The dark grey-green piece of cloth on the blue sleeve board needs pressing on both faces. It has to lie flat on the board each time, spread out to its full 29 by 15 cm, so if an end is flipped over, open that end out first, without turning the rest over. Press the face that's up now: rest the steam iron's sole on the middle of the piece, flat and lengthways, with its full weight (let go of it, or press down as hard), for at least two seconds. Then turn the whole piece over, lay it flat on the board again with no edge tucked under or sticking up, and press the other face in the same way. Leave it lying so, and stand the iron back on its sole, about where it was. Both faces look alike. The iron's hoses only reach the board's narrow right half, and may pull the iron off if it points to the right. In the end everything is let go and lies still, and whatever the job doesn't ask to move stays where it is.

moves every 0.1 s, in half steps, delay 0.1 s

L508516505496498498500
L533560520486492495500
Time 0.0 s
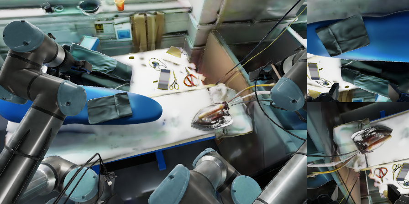C555 R609638376502588548400500506088 L428636386503588548400499509087

L566624536469484490500
L601694544453474487500
L627752538439464488500
L604712526449470491500
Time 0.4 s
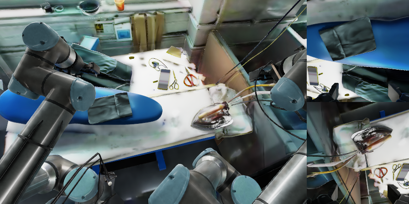C555 R609638376502588548400500506088 L436652391504593536400504501087

L605732508444466495500
L597732488444464499500
L589726475446462503500
L570688470454468505500
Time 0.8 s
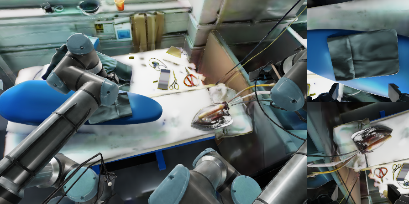C555 R609638376502588548400500506088 L449680392502599513401504485087

L546630473468476504500
L527578480482486503500
L513542489490492503500
L508520494
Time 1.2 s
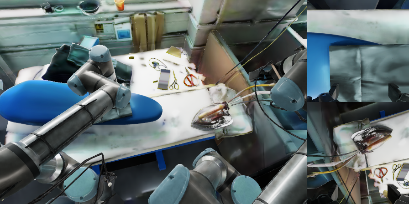C555 R609638376502588548400500506088 L454695389500600501403500476087

L504510498
L502504498
hold
hold
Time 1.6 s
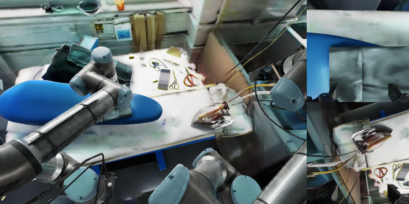C555 R609638376502588548400500506088 L455697388499600500403499475087

hold
hold
L500502500500500498460
L500504502500500498460
L500506502500500498460
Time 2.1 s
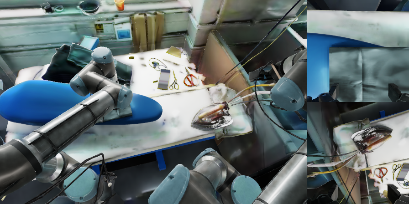C555 R609638376502588548400500506088 L455697388500600500403500475087

L498506502
L498508502502500500466
L498508502502500500482
L498508502502500500492
